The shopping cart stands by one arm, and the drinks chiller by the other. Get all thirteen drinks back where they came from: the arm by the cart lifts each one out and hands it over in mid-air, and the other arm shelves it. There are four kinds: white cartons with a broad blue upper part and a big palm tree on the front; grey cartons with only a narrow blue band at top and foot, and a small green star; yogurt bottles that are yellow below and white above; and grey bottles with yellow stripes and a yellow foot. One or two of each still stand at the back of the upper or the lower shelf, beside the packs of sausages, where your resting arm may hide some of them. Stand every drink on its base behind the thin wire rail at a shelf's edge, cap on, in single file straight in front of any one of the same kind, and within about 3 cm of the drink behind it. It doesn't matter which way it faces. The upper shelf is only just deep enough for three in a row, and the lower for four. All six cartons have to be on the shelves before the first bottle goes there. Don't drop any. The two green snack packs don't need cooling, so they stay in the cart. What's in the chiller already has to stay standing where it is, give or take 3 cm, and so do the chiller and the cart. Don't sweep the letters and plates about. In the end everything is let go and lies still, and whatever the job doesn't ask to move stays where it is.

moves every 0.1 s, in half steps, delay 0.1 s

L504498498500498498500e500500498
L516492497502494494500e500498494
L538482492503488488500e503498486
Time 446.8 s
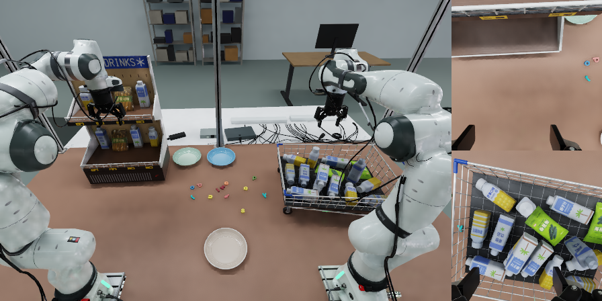C538 R632646482501599490600500508089e634580371 L373632467500600496600500499089e373577353

L565468487505480478500e503496474
L589448480507472470500e508492462
L608430471510466464500e513492449
L622414464508460460500e519490439
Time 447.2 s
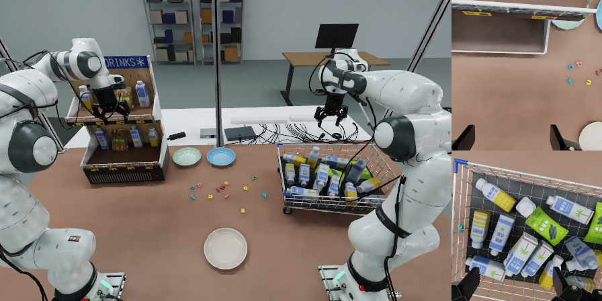C538 R632646482501599490600500508089e634580371 L383629467511599497599490509089e373577352

L636406457506456458500e527492431
L651402449500454456500e536494426
L663404442496452454500e546496424
L671408438490450453500e558500423
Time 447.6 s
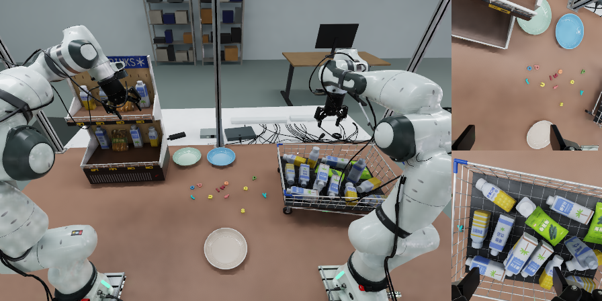C538 R632646482501599490600500508089e634580371 L406614462534594504590467529089e377576345

L675418437482448453500e568506423
L677430439476448455500e580510428
L677446445472448457500e591516434
L674462457466448460500e601524443
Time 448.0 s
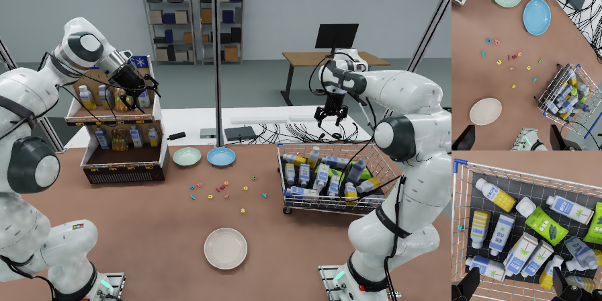C538 R632646482501599490600500508089e634580371 L436599453556582505568450553089e385576337

L668482470462448462500e608530453
L659502486456448466500e614536466
L648522501451450470500e615542478
L633540517449450473500e615548490
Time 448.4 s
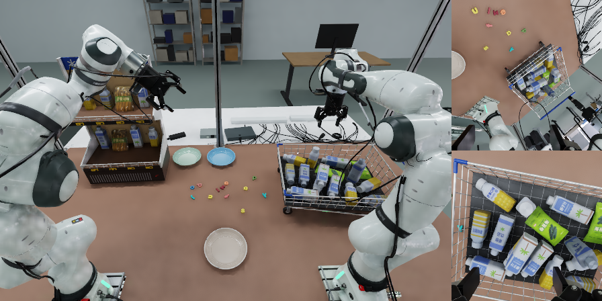C538 R632646482501599490600500508089e634580371 L465594447573568502543452577089e397579333

L619552532449452475500e610550499
L600560543449454477500e606554507
L583566552451458482500e599554513
L565566557455460484500e591554519
